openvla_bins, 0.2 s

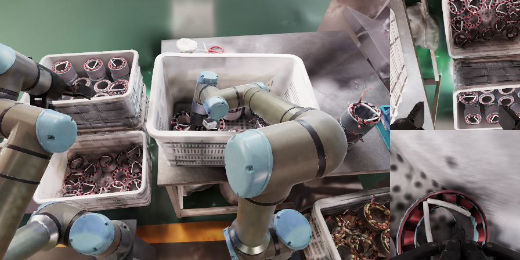R -7 52 1021, -19 78 60, -81 23 -55, 0. L -383 -108 736, 2 8 100, -100 0 2, 88. Camera 982, -2 -54 -84

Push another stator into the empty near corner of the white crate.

127 133 135 128 128 128 0 128 128 128 128 128 128 255
